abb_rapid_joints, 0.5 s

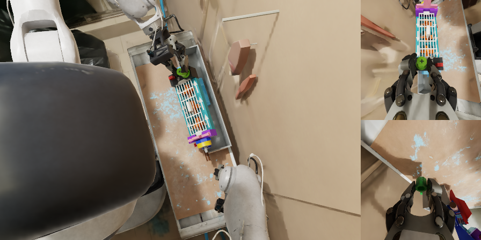R joints 22 -77 -60 -95 -158 -4 -30, 373 -115 42, 2 8 -100, -86 51 2, 28. L joints -85 -17 121 -118 70 -7 37, 298 247 224, 31 -81 -50, -87 -3 -49, 23. Camera 216 -62 1056, 5 18 -98, 97 -25 0
T_ROB_R: MoveAbsJ [22.3,-77.1,-59.9,-94.5,-157.7,-4.2,-30.2], vmax, fine, tool0;
T_ROB_R: g_MoveTo 28.0;
T_ROB_L: MoveAbsJ [-84.6,-17.4,121.1,-117.7,70.1,-7.2,37.2], vmax, fine, tool0;
T_ROB_L: g_MoveTo 22.9;

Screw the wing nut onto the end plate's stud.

T_ROB_R: MoveAbsJ [23.0,-51.3,-60.1,-102.1,-150.3,15.1,-12.4], vmax, fine, tool0;
T_ROB_R: g_MoveTo 0.0;
T_ROB_L: g_MoveTo 0.0;
